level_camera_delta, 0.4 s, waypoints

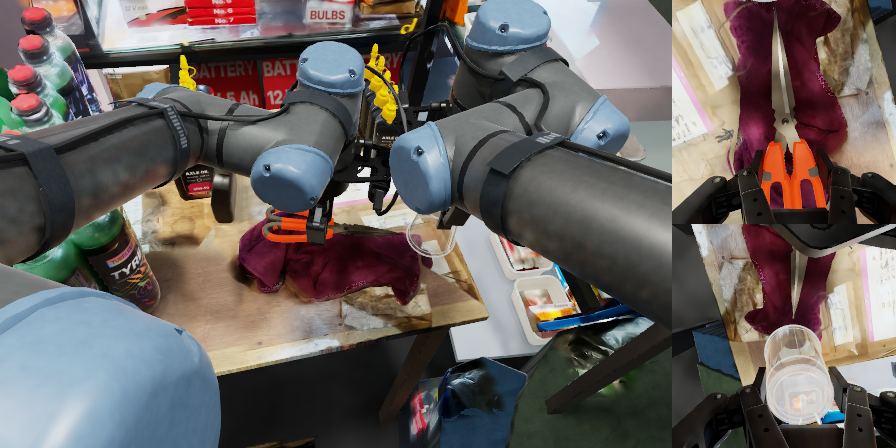R 195 587 454, 0 100 0, -2 0 100, 60. L 16 656 461, 0 100 0, -15 0 -99, 53. Camera 752, 5 81 58, 100 -6 0

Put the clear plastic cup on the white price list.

R500500500500500500501 L506500500500500500459
